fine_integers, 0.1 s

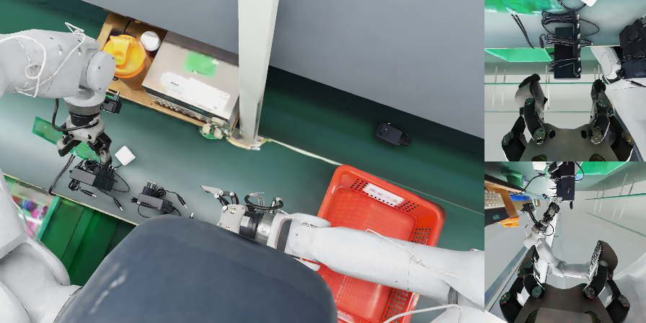R 195 98 199, -8 97 -21, -100 -8 1, 100. L 223 386 142, -64 1 -77, -1 -100 -1, 86. Camera 192 -13 1002, 17 6 -98, 34 -94 0
19532,9840,19946,-14258,13217,11589,10003,22338,38647,14190,-29469,76,10595,8553

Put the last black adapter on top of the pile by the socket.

19512,9854,19964,-14253,13219,11586,10046,21576,38670,15568,-30291,58,8028,8556
